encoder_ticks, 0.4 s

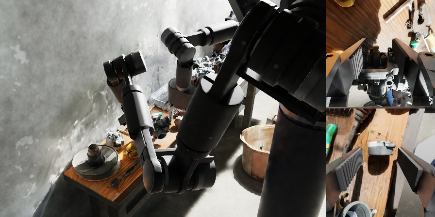R joints -37 111 16 -53 28 100 146, 425 -16 29, 21 -26 -94, -96 -21 -16, 51. L joints -110 -90 129 -95 -31 89 -98, 484 107 39, 4 -46 -89, 80 -52 31, 37. Camera -120 886 774, 47 -69 -55, -83 -56 0
1628,3311,2227,1443,2363,3185,3711,51,802,1026,3510,964,1692,3065,929,37

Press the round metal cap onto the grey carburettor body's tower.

1606,3310,2249,1442,2326,3184,3698,29,802,1026,3510,964,1692,3065,929,0
